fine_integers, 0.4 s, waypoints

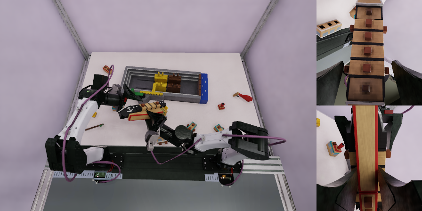R 170 78 216, 49 86 13, 46 -38 80, 31. L 216 129 215, 19 -82 -54, 49 -40 77, 85. Camera -168 6 935, 48 2 -88, 2 -100 -2
16961,7779,21589,-10880,-17017,-22944,3122,21611,12938,21457,20433,6632,-1048,8520

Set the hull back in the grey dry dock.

16869,7767,21805,-10742,-16984,-22934,0,21109,12728,21737,20413,6488,-1138,8530
